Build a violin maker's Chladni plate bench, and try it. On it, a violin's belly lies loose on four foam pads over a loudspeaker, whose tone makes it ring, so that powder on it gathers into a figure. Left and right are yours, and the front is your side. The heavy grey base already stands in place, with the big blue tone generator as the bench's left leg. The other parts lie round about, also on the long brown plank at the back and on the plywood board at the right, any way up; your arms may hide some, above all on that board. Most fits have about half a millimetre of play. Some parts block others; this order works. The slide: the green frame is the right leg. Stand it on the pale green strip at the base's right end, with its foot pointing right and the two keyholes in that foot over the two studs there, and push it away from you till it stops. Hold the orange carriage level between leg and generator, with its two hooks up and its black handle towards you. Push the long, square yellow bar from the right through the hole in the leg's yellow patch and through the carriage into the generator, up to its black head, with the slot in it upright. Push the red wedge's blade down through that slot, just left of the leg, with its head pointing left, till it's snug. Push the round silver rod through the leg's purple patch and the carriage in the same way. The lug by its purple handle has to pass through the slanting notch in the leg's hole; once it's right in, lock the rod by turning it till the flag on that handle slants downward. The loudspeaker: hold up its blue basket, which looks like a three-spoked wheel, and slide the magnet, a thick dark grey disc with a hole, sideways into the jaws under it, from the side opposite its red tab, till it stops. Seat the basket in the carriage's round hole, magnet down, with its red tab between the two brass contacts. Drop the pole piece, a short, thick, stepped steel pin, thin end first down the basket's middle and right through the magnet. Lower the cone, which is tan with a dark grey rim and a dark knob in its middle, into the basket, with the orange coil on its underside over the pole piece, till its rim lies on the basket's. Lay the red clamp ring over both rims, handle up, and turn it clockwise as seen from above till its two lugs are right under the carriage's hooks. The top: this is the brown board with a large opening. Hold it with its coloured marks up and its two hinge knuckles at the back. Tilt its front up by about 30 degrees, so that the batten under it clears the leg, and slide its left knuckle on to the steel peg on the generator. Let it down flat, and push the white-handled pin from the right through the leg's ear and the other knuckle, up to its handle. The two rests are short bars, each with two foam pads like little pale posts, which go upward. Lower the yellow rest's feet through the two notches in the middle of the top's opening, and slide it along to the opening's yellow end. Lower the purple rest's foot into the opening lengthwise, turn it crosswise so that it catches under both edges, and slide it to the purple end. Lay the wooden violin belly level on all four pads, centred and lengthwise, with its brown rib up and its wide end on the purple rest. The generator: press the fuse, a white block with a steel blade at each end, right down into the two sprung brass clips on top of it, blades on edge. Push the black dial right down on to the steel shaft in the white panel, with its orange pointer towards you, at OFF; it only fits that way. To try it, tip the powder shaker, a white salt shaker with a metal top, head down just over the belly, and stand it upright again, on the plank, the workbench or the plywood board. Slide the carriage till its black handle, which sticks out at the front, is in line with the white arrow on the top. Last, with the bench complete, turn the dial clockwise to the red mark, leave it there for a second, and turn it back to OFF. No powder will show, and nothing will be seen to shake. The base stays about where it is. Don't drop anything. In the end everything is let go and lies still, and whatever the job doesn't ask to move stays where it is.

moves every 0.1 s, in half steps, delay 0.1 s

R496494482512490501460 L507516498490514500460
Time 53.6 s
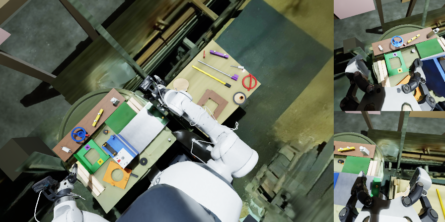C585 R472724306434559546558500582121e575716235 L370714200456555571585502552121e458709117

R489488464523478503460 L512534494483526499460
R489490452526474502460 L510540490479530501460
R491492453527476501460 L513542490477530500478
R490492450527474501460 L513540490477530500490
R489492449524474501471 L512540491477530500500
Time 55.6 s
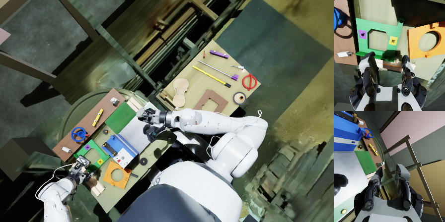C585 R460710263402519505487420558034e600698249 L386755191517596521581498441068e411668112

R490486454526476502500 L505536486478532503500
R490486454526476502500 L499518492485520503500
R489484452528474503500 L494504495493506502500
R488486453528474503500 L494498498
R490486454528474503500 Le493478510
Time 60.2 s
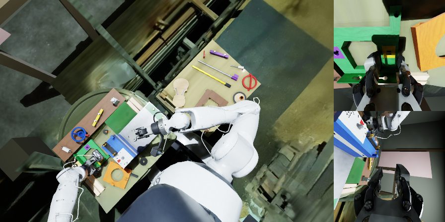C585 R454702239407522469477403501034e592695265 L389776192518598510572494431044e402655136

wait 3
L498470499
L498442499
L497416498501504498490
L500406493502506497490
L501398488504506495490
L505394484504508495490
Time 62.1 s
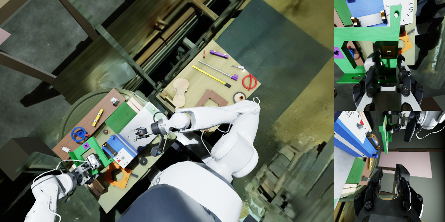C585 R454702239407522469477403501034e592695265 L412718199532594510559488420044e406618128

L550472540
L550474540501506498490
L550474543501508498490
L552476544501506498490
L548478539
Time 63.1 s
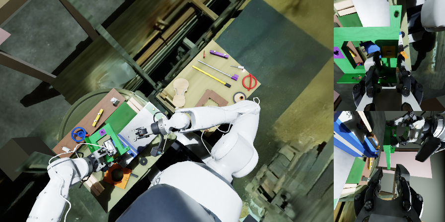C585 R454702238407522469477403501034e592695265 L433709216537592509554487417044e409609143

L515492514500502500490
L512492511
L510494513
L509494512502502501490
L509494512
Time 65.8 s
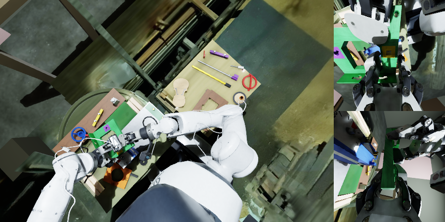C585 R441706232408522468477403501019e577705262 L437707220537592509553487416044e411607147

R499502502500500500483
R499502502500500500483
R502502501500500500483
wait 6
L501500498500500500514
L501500498500500500512
L500500500500500500510
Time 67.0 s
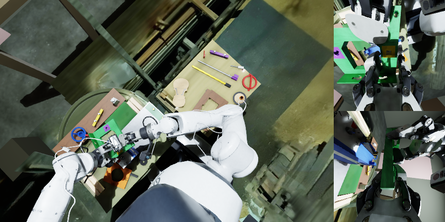C585 R441706233408522468477403501017e577705262 L438707220537592509553487416048e411607147

hold
hold
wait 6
L490472497
L478446493
L476456499
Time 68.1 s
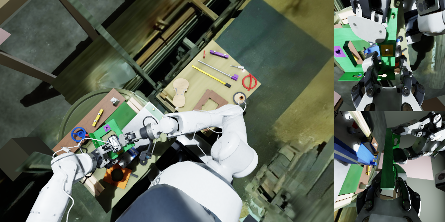C585 R441706233408522468477403501017e577705262 L436702219538592509553486416054e412605145

L470462490502498501509
L464454475499496502509
L468464483500496503506
R503488520496508495490 L466490472500494503500e493510457
R507476538490516490490 L459506451499490504500e488524440
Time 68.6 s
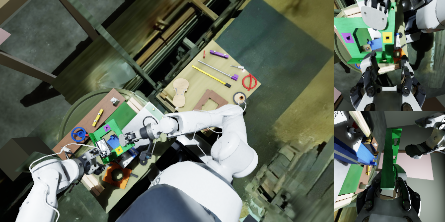C585 R442706234408523470474403503017e577706262 L429694215536593510555487418063e413602137

R508466546490520490490 L455510443498490503500
R505478529494512495490 L473506462499494502500
R505478529492512494490 L471510463499492502500
R509478537490518490490 L463514449499490504500
R509466544489520492490 L456518442498488506500
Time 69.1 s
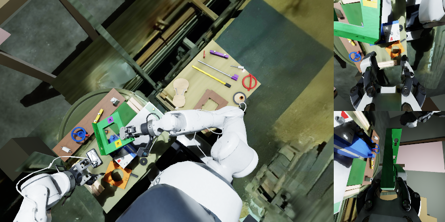C585 R443701242406529480468406514017e577706260 L420697204533594512562488422063e412606126

R505478529492512494490 L473510462499492502500
R506478532494514495490e493498510 L474514465499492502500e499528459
R509478537490518490490e488496513 L465522453496488505500
R510470546493518490490 L461530445498486503500
R505476529496512495490 L475520463500492503500
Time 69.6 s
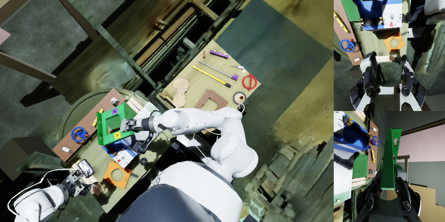C585 R446695252407537492462412529017e574708259 L410702191528595513570489430063e412614113

R505476529494512495490 L480526467500490503500
R509476534490516490490e477498517 L476538462496486505500
R506468545489520492490e471492528 L472550454496484505500
R505480529496512495490 L483532469499492502500
R505480526496512495490 L494540475499490502500
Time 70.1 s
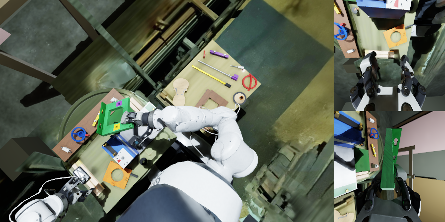C585 R447691259410543500461417540017e569709260 L404710183524596515577491437063e413620105

R510480533492516491490e476486532 L490558477496486505500
R508472539489520492490e477472553 L496570472496484502500
R505482529498512493490 L500546480497490500500
R505484524498510493490 L507548488497492500500
R509488532491516488490e485466549 L505564494499490504500
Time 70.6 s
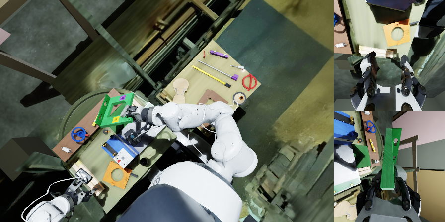C585 R450687267414551509461424552017e563705268 L401723178518597516584493447063e412626102

R508482536490520490490e486454562 L510576490498488503500e489522512
R507488530499512492490 L512550491497492500500
R506490525496510492490 L514548495497494500500
R508490529493516490490e489462542 L512562501498490503500
R509486534493520490490e488450549 L516574499496488502500
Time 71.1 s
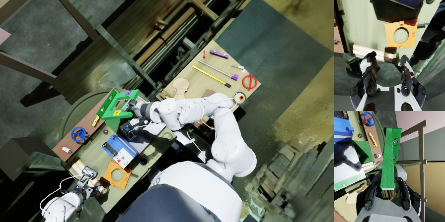C585 R452684273420559515463434565017e560698277 L403739178513598516589495455063e409629106

R508490526498512493490 L512548497496494502500
R506492522495512494490 L514548498496496502500
R509496524491516488490e502434550 L514562505498492503500
R510492533492520487490e513408562 L519574502496490502500e482536537
R507490530499514492490 L514550498497494500500e491530518
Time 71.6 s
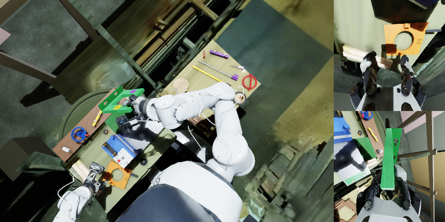C585 R454683277428566520467442574017e558687286 L405752178510598516592497462063e406632114

R510494530494516491490 L510520497
R516500532487526485490e510398543
R520500540487532480490e507380543
R517498541489530482490
R519504532488530483490
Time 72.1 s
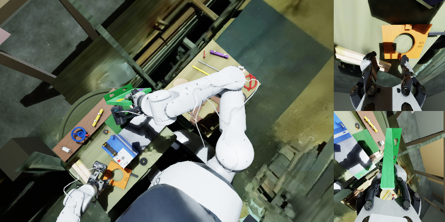C585 R458684283444579524478457588017e559663296 L407757178510598515593496464063e404635117

R519510527486532482490e496414512
R517516523486530482490
R516518522488530483490
R519526512486530482490e484444501
R518530509485530481490
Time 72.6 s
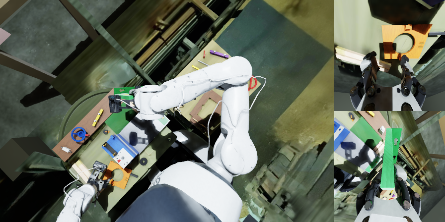C585 R463690286466591524498474597017e556647299 L407757178510598515593496464063e404635117

R516534505485530483490
R517540501485530483490
R519546495485528481490
R519548495485530481490e477482497
R520552490483530482490
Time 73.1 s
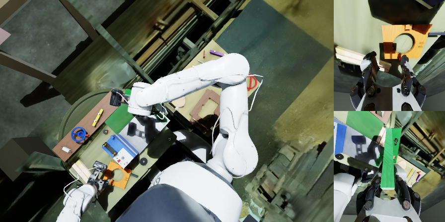C585 R468701283487598515522488597017e550642298 L407757178510598515593496464063e404635117

R518554489483530482490
R519562482482530481490
R521566479480530480490e475508496
R521568479482528481490e477508497
R519566482485528481490
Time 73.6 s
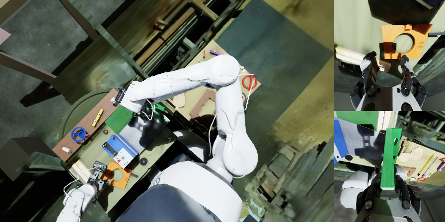C585 R473716278505600500547497588017e545644298 L407757178510598515593496464063e404635117

R511540488490518490490
R512538487490516490490
R511542486488518489490e487504498
R512546484488518489490e484502498
R508524496495510494490
